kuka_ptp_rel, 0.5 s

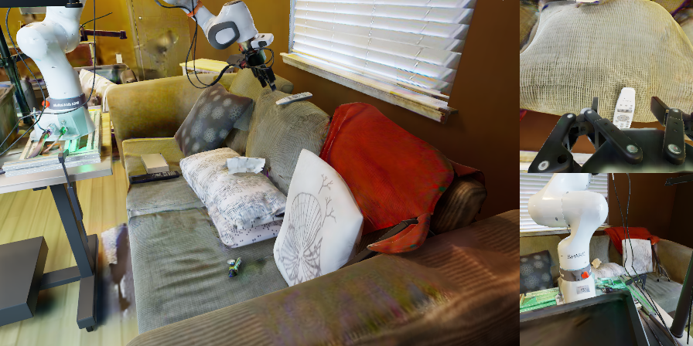R joints -24 34 12 -101 -6 159 -14, 748 -149 69, 42 -2 -91, -7 100 -5, 74. Camera 194 -1394 424, 33 81 -48, 92 -38 0

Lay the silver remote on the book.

PTP_REL {A1 3.72, A2 9.96, A3 -0.75, A4 16.40, A5 0.09, A6 -6.15, A7 2.40}
GRIP(74.9)
